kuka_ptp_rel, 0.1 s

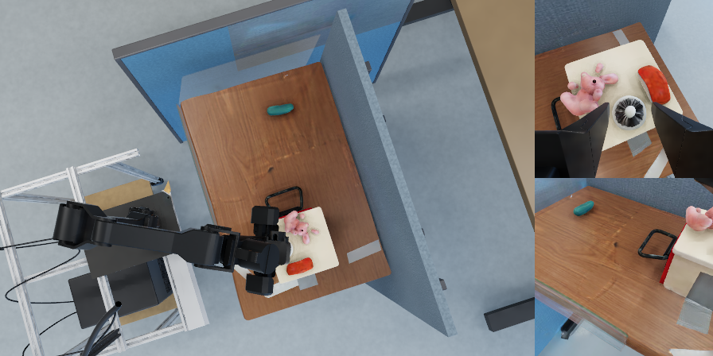R joints -29 75 58 -35 -3 -5, 310 -162 174, 56 -25 -79, -40 -92 1, 41. Camera 300 -86 1290, 3 8 -100, 95 -33 0

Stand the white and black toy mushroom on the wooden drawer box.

PTP_REL {A1 -0.01, A2 -0.05, A3 1.16, A4 -1.23, A5 -0.01, A6 -0.01}
GRIP(40.4)
